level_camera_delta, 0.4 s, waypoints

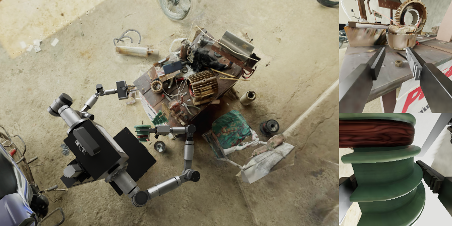R -172 1301 188, -100 -8 -3, 8 -100 -1, 60. L -279 1694 627, 98 7 19, 19 0 -98, 31. Camera 1746, 0 97 23, 100 0 0

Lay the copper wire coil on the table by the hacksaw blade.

R500500500500500500459 L574426422493533482499
